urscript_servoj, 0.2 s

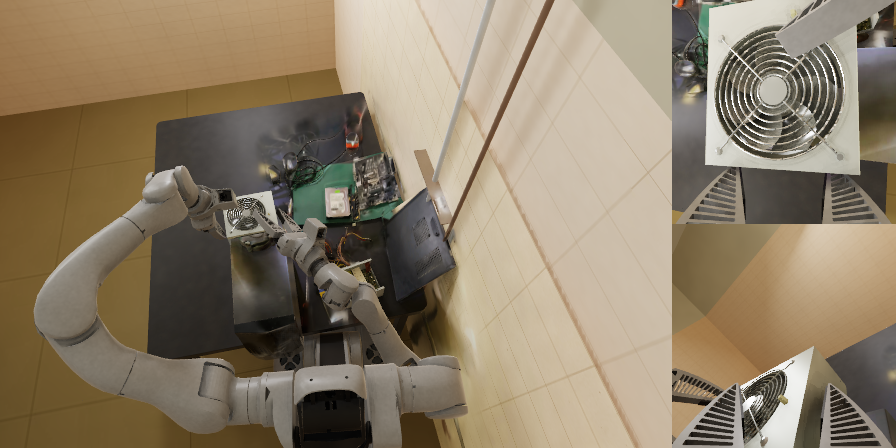R joints -82 -4 -31 -137 63 -37 -41, 533 158 502, 80 59 -12, 38 -65 -66, 79. L joints -76 52 155 -112 -51 38 -54, 521 300 487, 27 -5 -96, -95 -16 -26, 79. Camera -123 -19 1537, 51 -2 -86, -6 -100 -2
servoj([-1.4346, -0.0753, -0.5481, -2.3856, 1.0935, -0.6412, -0.7201]) # right
rq_move(87) # right
servoj([-1.3251, 0.9129, 2.7077, -1.9594, -0.8850, 0.6716, -0.9481]) # left
rq_move(87) # left

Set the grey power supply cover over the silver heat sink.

servoj([-1.4315, -0.0687, -0.5635, -2.3795, 1.0988, -0.6396, -0.7049]) # right
rq_move(90) # right
servoj([-1.3265, 0.9175, 2.7079, -1.9567, -0.8805, 0.6614, -0.9555]) # left
rq_move(85) # left
